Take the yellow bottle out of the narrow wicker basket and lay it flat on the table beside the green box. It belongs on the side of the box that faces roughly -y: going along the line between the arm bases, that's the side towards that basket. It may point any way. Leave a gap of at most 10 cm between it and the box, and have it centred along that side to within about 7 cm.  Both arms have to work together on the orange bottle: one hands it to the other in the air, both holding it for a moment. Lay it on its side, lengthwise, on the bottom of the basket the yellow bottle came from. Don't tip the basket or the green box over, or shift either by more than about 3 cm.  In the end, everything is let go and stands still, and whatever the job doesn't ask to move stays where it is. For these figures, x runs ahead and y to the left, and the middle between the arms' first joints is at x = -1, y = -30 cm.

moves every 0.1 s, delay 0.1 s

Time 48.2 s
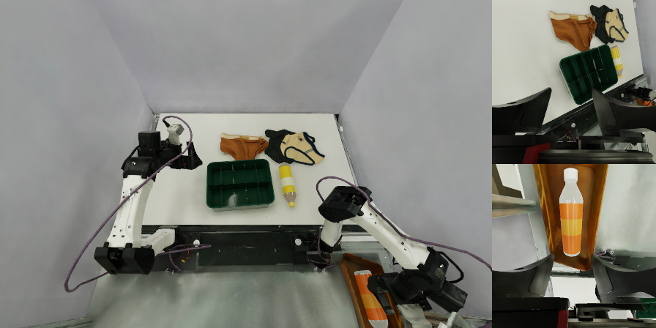C559 R620706249502594466400499491078 L449675358544562565590466471091

done
